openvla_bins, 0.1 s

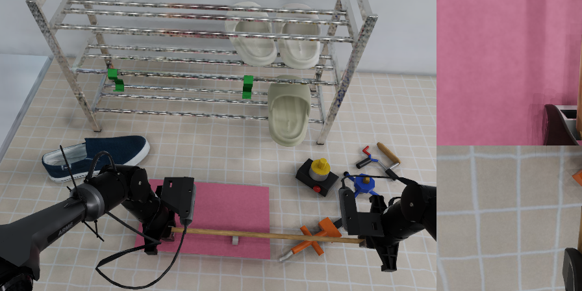R 311 201 708, -7 50 86, 6 -86 50, 9. L -107 190 739, 24 59 77, -7 80 -59, 22. Camera 764, 0 -58 -81

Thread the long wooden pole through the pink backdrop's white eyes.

130 129 128 128 128 128 0 128 129 127 128 128 128 0
